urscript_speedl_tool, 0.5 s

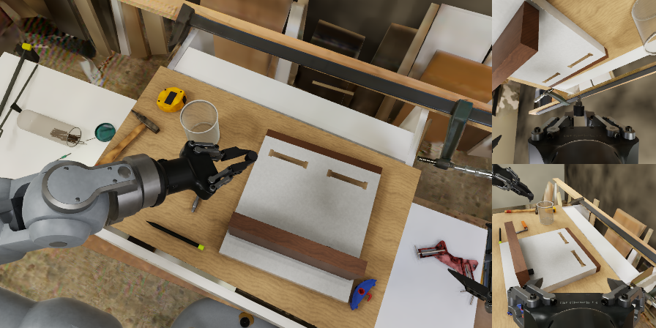R 353 587 93, -56 57 60, 73 0 68, 102. L 4 574 240, 76 51 41, -43 -9 90, 17. Camera 1161, 0 93 37, 100 0 0

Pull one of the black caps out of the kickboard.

speedl(in_tool([0.000, 0.000, 0.000, 0.00, 0.00, 0.00]), a=5) # right
rq_move(0) # right
speedl(in_tool([0.012, 0.029, 0.000, 0.36, 0.01, 0.59]), a=5) # left
rq_move(255) # left
